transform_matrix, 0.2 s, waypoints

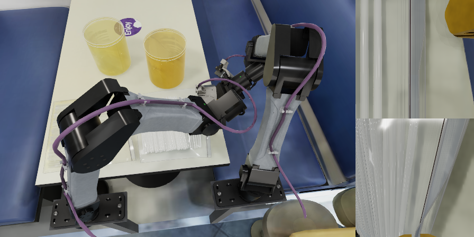R 308 -185 43, -13 77 -63, 6 -63 -78, 0. L 242 -148 54, 59 -18 -79, -11 -98 14, 30. Camera -122 -9 696, 49 -6 -87, -12 -99 0
right matrix: 0.990 0.058 -0.130 0.308 0.137 -0.629 0.765 -0.185 -0.037 -0.775 -0.631 0.043; gripper: 0.000
left matrix: 0.800 -0.113 0.590 0.242 -0.006 -0.984 -0.181 -0.148 0.600 0.141 -0.787 0.054; gripper: 0.030

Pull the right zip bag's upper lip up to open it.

right matrix: 0.990 0.055 -0.132 0.305 0.137 -0.628 0.766 -0.183 -0.041 -0.776 -0.629 0.042
left matrix: 0.802 -0.120 0.585 0.244 -0.021 -0.985 -0.172 -0.150 0.597 0.125 -0.792 0.049
